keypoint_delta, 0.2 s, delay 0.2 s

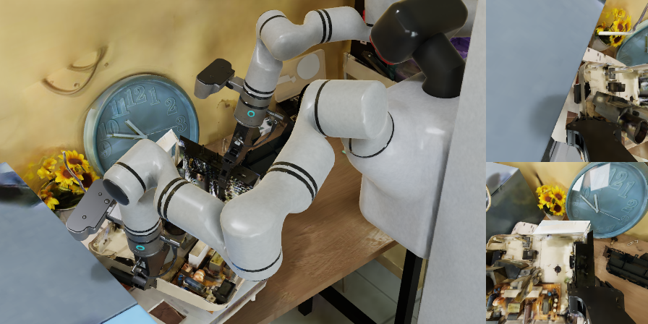R -25 957 1229, -26 96 3, 40 8 91, 52. L -152 978 962, -1 95 32, 43 -28 86, 5. Camera 1116, 0 60 80, 100 0 0

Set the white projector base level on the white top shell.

R486510489511501538477495463 L489510487493501495498498504
